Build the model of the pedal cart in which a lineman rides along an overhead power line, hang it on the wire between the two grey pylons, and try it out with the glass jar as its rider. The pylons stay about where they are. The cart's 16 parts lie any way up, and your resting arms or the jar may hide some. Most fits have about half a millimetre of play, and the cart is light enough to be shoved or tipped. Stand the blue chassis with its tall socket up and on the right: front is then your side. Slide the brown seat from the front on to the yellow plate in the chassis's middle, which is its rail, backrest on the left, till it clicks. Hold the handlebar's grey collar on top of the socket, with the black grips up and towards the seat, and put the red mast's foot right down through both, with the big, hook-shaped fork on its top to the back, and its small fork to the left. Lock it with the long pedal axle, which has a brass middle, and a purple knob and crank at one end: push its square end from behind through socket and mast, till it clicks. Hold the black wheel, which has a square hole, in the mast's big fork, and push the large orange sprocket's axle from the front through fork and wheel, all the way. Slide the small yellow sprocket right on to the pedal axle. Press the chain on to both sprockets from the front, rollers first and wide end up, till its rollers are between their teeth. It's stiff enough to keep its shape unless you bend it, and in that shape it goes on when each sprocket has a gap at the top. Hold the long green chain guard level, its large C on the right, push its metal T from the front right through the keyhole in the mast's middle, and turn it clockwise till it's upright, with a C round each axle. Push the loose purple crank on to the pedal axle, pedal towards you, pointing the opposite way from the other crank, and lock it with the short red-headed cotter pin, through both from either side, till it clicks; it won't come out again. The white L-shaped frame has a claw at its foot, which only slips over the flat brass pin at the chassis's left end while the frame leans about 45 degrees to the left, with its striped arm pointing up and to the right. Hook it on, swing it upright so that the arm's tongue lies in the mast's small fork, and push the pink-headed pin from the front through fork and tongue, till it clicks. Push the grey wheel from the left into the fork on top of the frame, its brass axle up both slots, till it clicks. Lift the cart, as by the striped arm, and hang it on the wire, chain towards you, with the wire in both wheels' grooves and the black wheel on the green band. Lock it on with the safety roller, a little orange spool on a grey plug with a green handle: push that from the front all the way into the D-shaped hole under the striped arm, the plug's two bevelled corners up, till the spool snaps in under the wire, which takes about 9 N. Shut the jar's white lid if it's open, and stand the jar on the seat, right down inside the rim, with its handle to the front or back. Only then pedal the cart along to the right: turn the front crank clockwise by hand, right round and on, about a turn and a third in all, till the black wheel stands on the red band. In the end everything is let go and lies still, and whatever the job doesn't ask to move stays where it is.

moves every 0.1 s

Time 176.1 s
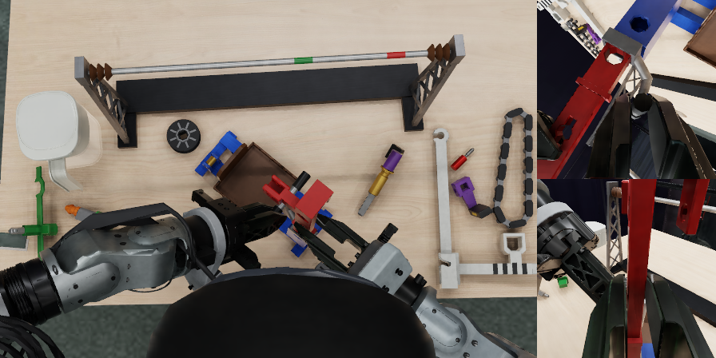C579 R509659273423505564564501577011e574632220 L503675275571563531432551553012e432626242

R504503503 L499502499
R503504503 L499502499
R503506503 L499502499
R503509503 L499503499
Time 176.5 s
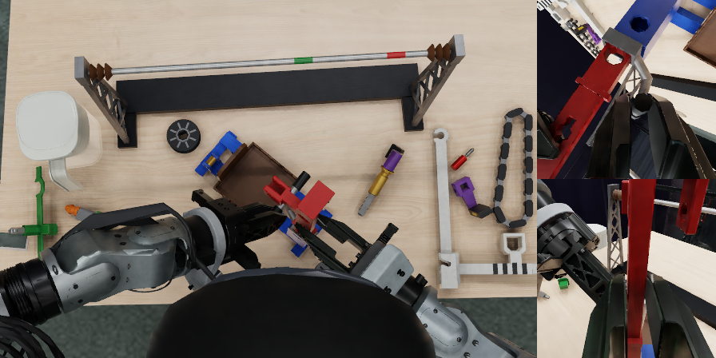C579 R509659272423503564564501577011e574632220 L503675275571563531432551553012e432626242

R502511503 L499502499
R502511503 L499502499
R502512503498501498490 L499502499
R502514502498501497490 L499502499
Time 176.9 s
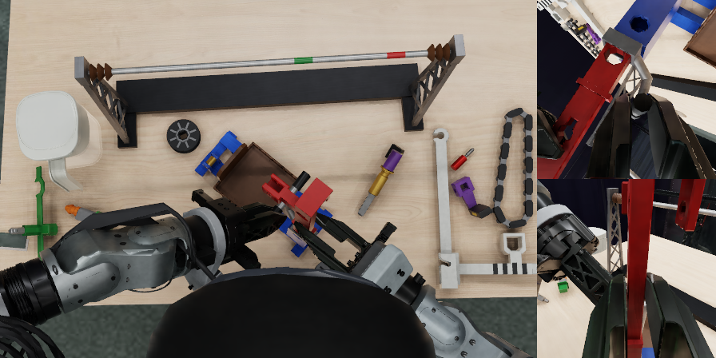C579 R509659273423501564564501577011e573633220 L503675275571563532432551553011e432626242

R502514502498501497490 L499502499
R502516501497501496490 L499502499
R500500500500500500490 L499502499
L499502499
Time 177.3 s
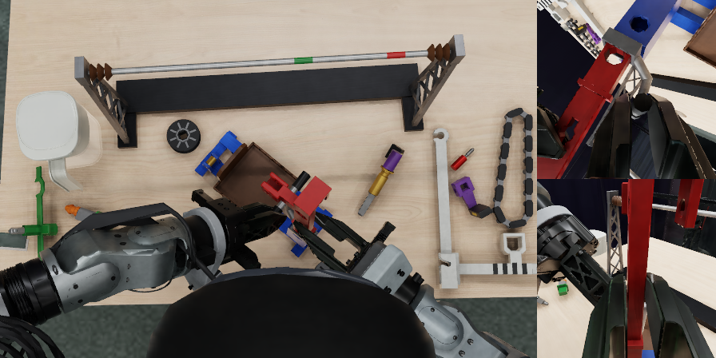C579 R508659273423499564564502577011e572634220 L503675275571563532432551553011e432626242

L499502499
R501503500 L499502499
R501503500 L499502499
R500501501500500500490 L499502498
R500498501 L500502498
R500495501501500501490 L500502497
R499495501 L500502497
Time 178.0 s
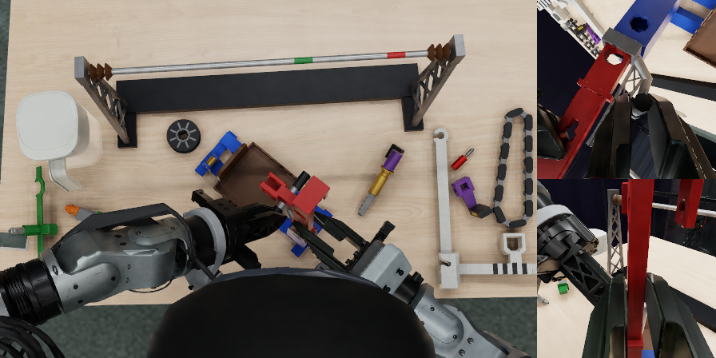C579 R508659273423500564564501577011e572634220 L503675275571563532432551553011e432626242

R501494501502501503490 L500501498500500501490
R502493500503501505490 L500501499500500502490
R503493500504501505490
R503493500504500505490 L499501500500500502490
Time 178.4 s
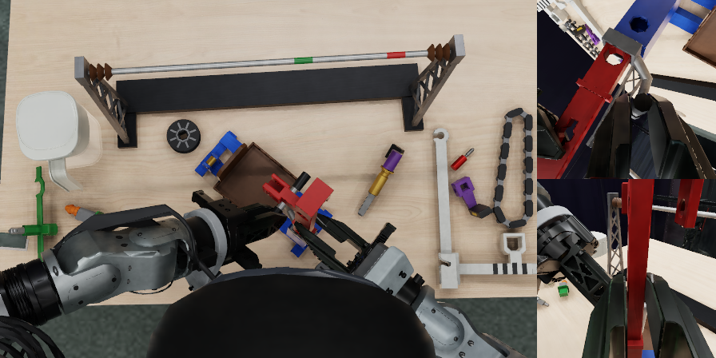C579 R509659273423497564564502577011e571634219 L503675275570563532431550553011e432626242

R502493501504500504490
R501494502503501503490
R500494502502501503490
R500494502502501503490
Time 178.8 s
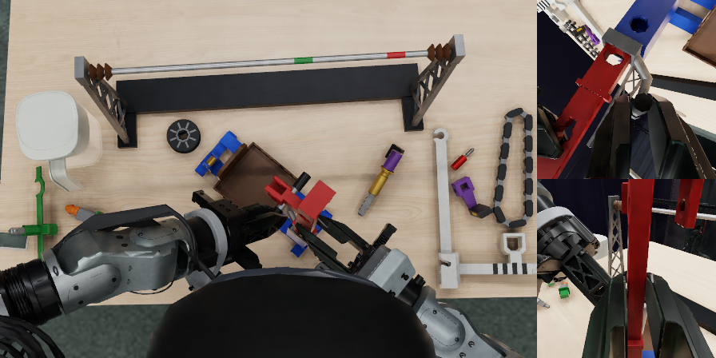C579 R509659272423496563563502577011e571635219 L503675275570564532431549553012e432626242

R500494502502501502490
R500494502502501502490
R500494502502501502490
R500494502502500502490
R500494502
R500494502502501502490
R500494502502501502490
R500494502502501502490
R500494502
R500494502
R500494502502501502490
R500494502502501502490
R500494502502501502490
R500494502502501502490
R500494502502501503490
R500494502
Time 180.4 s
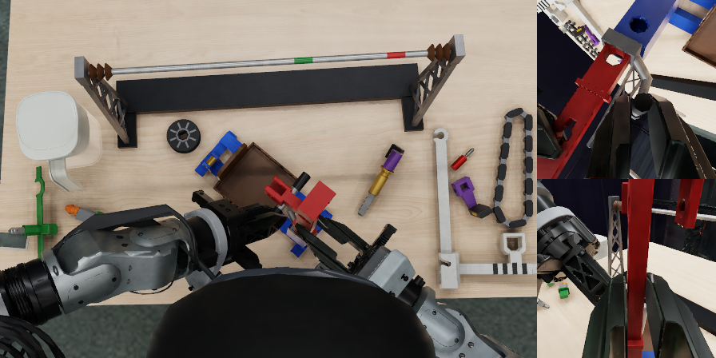C579 R509659272423495563563501577011e571635219 L503675275570564532431549553012e432626242

R500494502
R500494502
R500494502
R500494502
R500494502
R500494502
R500494502
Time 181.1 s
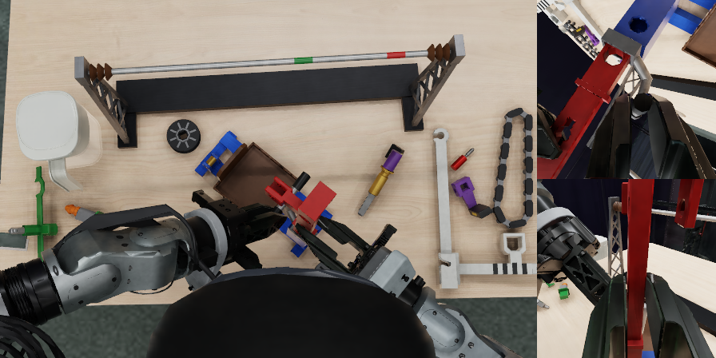C579 R509659272423495563563501577011e570635219 L503675275570564532431549553012e432626242

R500495502
R500495502
R499495502 L500499500
R499494502 L500497500
R499494502 L500497501
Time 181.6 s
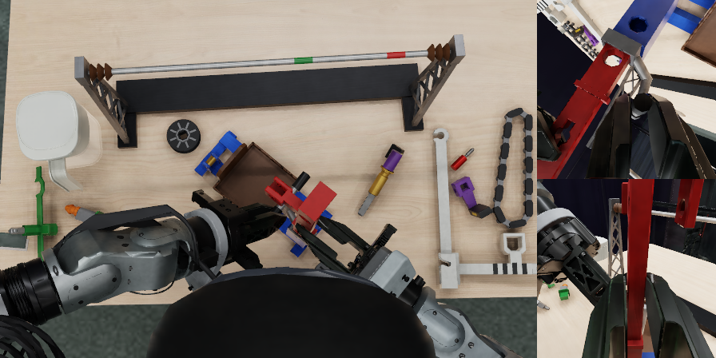C579 R509659272423494563563501577011e570635219 L503675275569565532430548553011e432626243

R500494503 L500497501500501500490
R501497503 L501498501
R501497503501500501490 L501498501
R501498503 L501499501
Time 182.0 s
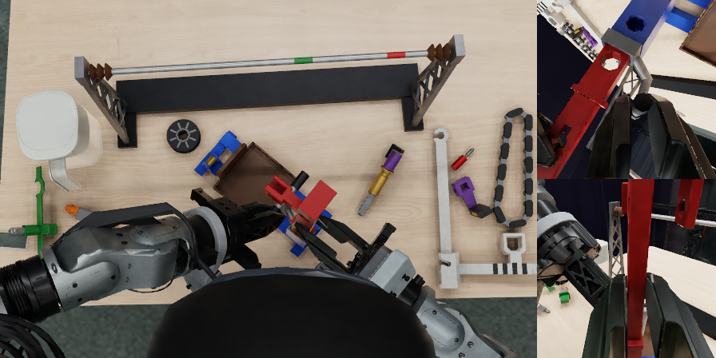C579 R509658272423493563563502577011e570635219 L502675276569565532430547554012e432626243

R501498503 L501499501
R501498503 L501499501
R501498503 L501498501
R501498503 L501498501
R501498503 L501498501
R501498502 L501498500
R501498502 L501499500
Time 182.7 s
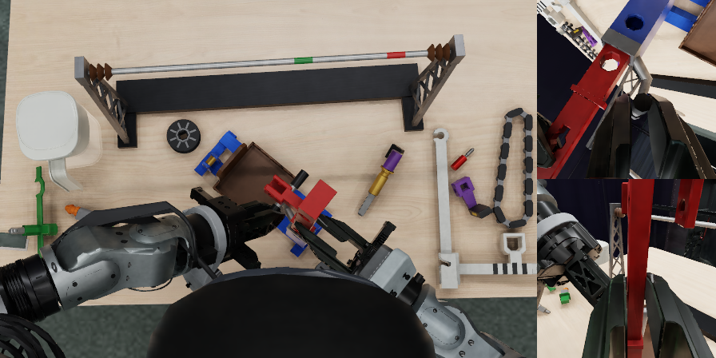C579 R509658273423492563563502578011e570635220 L502675276569565532430547554012e432626243

R501499501 L502499500
L502499500
L501498500
L501498500
L502499500
L502499500
L501499500
L501499499
L502498499
L502498499
L501498499
L501499499
L502498499
L502499499
L502499499
L502498499
L501498499
L502499499
L502498499
L502498499
L502498499
R500501500 L502498499
R500503500 L502498499
R500505500 L502498499
R500506500 L502498499
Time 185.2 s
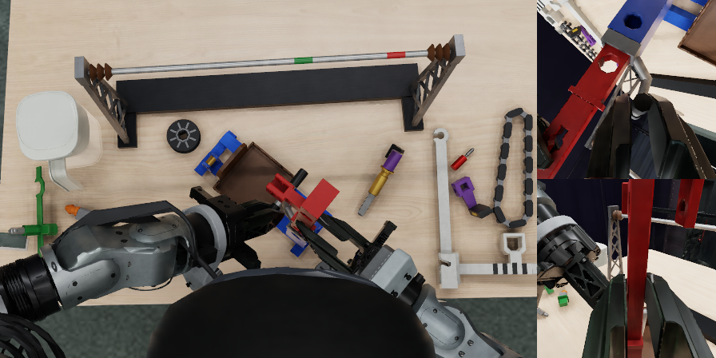C579 R509657273423491563563502577011e570635219 L502675276568565532430547554012e432626243

R500507500 L502499499
R500507500 L502499498
R500508500 L502499499
R500508500 L502499499
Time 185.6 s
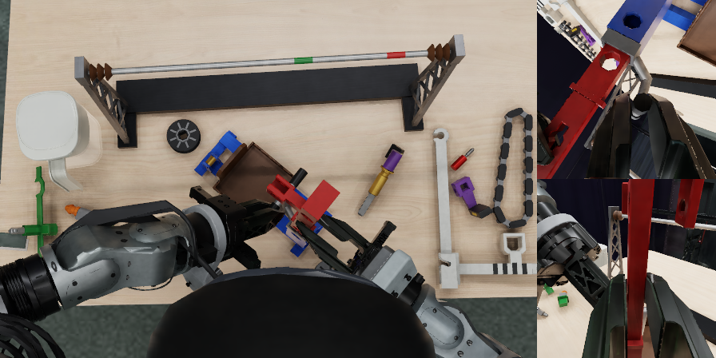C579 R509658273423490563563501577011e569636220 L502675276568565532430547554012e432626243

R499509500 L502499499
R500509500 L502499499
R500510500 L502499498
R499510500 L502499498
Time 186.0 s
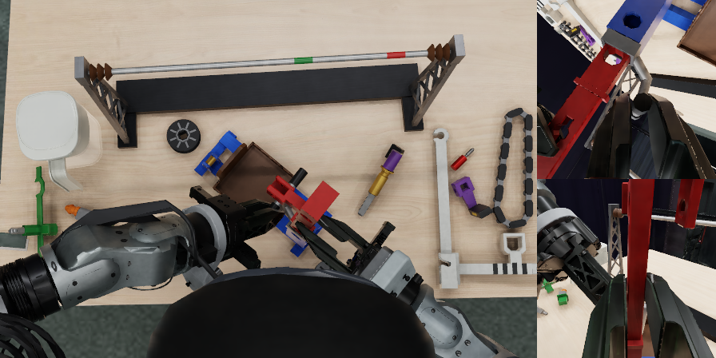C579 R509659273423490563563501577011e568637220 L502675276568565532430547554012e432626243

R500512500 L502499499
R499515500 L502499498
R500500500500500500490 L500500500500500500490
R500500500500500500490
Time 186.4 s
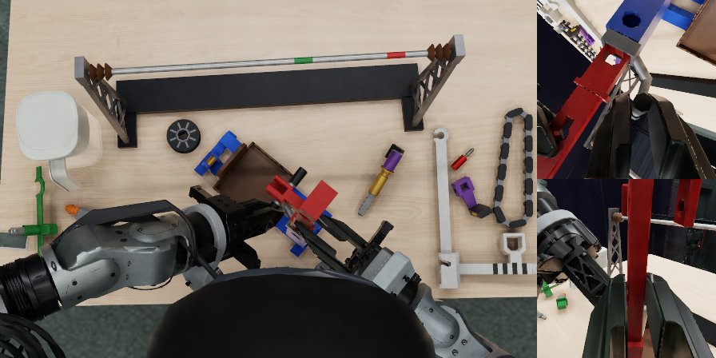C579 R509659273423487563563501578011e567638220 L502675276568566532430547554012e432626243

hold
hold
R501502500
R501502500
